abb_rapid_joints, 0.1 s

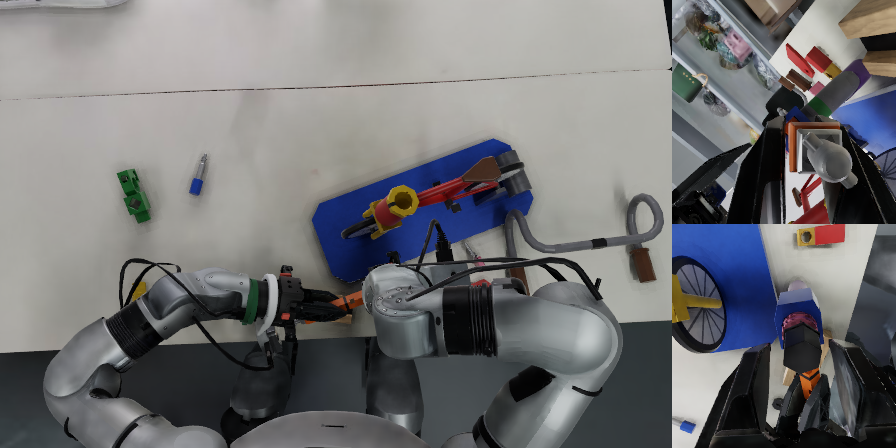R joints -124 -48 90 -33 -96 -71 -26, 200 -62 133, 8 0 -100, -97 -24 -8, 32. L joints -38 61 -50 -20 91 -36 26, 176 0 80, -7 -93 -37, 67 24 -71, 13. Camera 176 -7 862, 15 2 -99, 3 -100 -1
T_ROB_R: MoveAbsJ [-124.2,-48.4,90.0,-33.1,-95.7,-71.0,-25.5], vmax, fine, tool0;
T_ROB_R: g_MoveTo 31.7;
T_ROB_L: MoveAbsJ [-38.4,60.9,-49.6,-19.9,91.1,-36.4,25.8], vmax, fine, tool0;
T_ROB_L: g_MoveTo 13.4;

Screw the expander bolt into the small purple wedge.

T_ROB_R: MoveAbsJ [-124.8,-47.8,93.0,-33.4,-95.3,-68.5,-23.7], vmax, fine, tool0;
T_ROB_R: g_MoveTo 32.5;
T_ROB_L: g_MoveTo 0.0;
